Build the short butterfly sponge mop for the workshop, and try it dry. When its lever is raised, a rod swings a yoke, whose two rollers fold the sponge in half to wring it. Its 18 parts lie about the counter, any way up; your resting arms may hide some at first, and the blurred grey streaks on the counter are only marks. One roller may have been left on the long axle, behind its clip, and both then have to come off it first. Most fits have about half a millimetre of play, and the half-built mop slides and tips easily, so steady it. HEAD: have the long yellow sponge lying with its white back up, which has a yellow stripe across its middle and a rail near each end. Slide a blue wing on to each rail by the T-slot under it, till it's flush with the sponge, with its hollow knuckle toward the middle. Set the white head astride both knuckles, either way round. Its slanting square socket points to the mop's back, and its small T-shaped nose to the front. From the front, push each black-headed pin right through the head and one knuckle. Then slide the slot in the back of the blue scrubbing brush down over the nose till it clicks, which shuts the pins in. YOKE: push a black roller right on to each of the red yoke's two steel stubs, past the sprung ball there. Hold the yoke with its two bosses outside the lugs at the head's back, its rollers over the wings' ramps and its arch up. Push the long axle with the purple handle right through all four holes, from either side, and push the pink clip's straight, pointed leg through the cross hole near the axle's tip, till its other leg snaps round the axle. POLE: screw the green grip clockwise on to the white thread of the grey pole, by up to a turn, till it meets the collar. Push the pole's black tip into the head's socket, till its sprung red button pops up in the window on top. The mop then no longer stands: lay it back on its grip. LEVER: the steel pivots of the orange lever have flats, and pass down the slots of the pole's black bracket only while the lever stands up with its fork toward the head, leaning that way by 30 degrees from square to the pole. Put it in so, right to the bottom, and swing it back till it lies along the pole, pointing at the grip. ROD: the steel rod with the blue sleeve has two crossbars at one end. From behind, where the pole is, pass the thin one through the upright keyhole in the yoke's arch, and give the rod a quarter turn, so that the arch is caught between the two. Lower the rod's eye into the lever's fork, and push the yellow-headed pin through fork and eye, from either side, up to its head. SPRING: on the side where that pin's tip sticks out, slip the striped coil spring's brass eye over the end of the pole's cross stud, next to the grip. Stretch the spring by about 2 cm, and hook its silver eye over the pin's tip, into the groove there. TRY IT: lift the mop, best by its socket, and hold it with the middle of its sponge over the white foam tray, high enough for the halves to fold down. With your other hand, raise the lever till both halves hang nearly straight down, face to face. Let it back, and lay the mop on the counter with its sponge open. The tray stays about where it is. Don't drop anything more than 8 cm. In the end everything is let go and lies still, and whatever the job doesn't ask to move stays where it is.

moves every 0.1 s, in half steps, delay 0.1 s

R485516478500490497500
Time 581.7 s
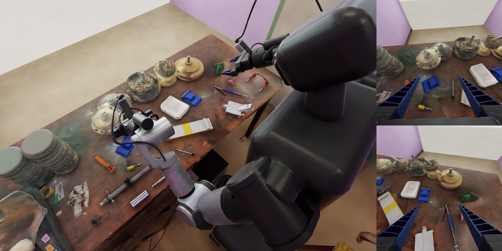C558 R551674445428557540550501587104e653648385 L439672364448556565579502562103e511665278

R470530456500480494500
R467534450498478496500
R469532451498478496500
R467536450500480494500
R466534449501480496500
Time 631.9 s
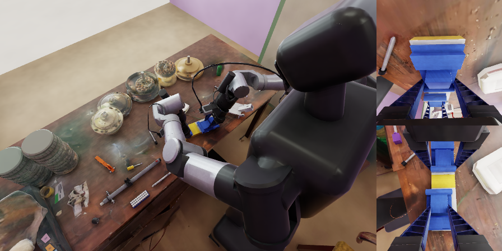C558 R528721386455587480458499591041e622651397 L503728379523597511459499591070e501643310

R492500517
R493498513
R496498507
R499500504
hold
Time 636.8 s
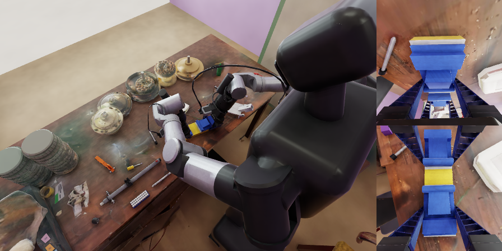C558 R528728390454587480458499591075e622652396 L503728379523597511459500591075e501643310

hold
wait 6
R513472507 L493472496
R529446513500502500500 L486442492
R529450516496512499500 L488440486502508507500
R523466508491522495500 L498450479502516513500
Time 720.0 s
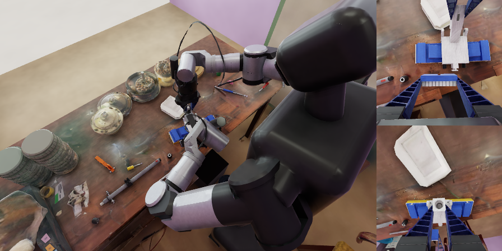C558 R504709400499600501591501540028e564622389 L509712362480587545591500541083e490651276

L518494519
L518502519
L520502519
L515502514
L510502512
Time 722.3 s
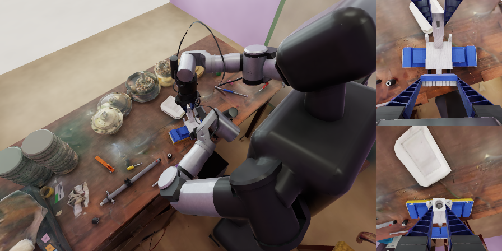C558 R504709400499600501591501540028e564622389 L518712370478587544591501542083e498655287

L501504499
hold
hold
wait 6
L500504497499502499490
L500506497
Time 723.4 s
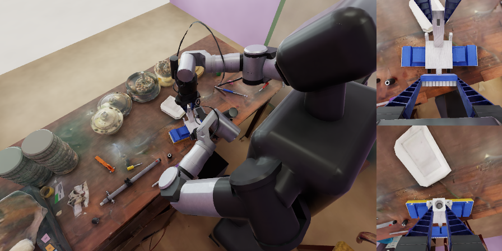C558 R504709400499600501591501540028e564622389 L518713370479587544591501542083e498655287

L497508497
L499508499
L499512499
L499516499
L500514497
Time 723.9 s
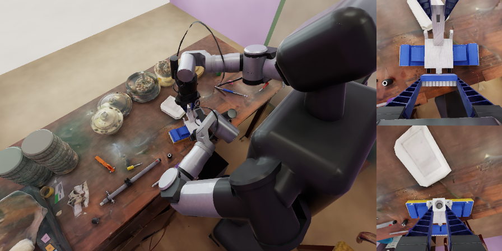C558 R504709400499600501591501540028e564622389 L518715370479588544591500542083e498655286

L500514497
L501516499
L501516499
L501516499
L500512497
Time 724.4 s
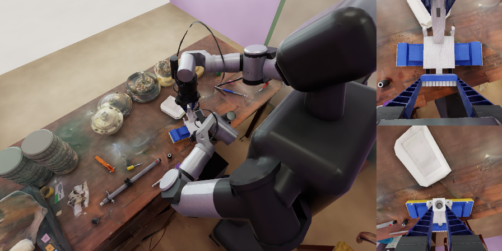C558 R504709400499600501591501540028e564622389 L518718370479588544591500542083e499656286

L500510497
L500510497
L501508496
L503504497
hold
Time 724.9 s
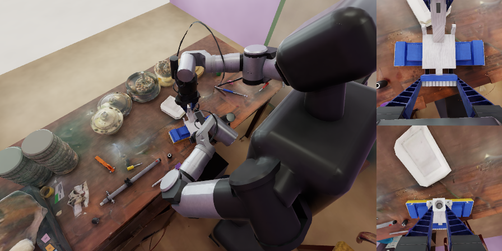C558 R504709400499600501591501540028e564622389 L518720369479588544591500542083e499656285

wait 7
L499506499
L499510499
L499508499
L500500500
hold
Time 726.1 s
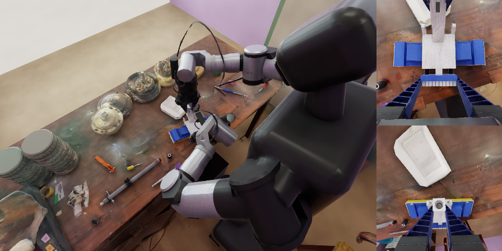C558 R504709400499600501591500540028e564622389 L518721370479587544591501542083e499657285

hold
hold
hold
L500502500500500500514
L500502500500500500510
L500500500500500500507
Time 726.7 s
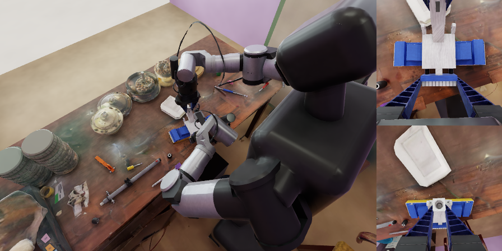C558 R504709400499600501591501540028e564622389 L518721369479588543591501542088e499657285

L499496504
L499496504
L499496504
L499496504
L499496504
L499496504
L497498503
L497498503
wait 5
R500500500500500500514
R500500500500500500512
R500500500500500500509
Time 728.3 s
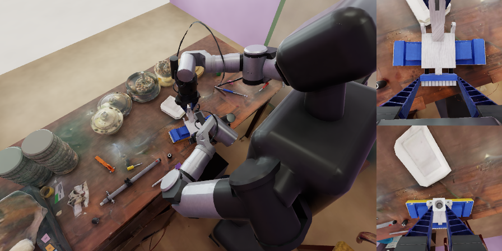C558 R504709400499600501591501540033e564622389 L518721369479588544591501542092e499657285

hold
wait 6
R503468500 L507470484
R503436500 L512442470
R519442512506508500500 L494448459493502502500
R539466520510516498500 L472468451486504503500
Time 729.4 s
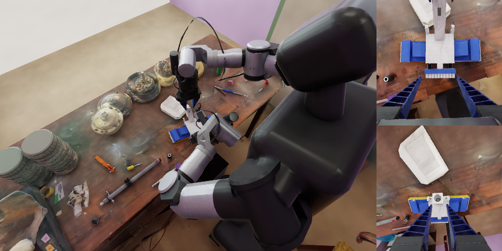C558 R505702400499600501592500538038e567620393 L519714365479588542591502542092e497655284

R545482523508514497500 L465478456485504505500
R549492521507514498500 L460484457485504505500
R557496526510516498500 L452488455485504505500
R565500530508518497500 L446490452485502505500
R542500517504510498500 L468494470489502503500e469466493
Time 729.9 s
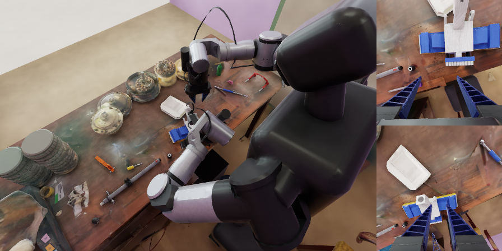C558 R518697407502600509597496522038e579619405 L508710352476592530592511538092e490649280

R542502520507510498500 L468496470489502503488e467460494
R553502525510516498500 L455496458486504503488
R566504532508518497500 L445496451485504505493
R543504518504510498500 L467496471492502503500
R543504521504510498494 L467498471492502503491
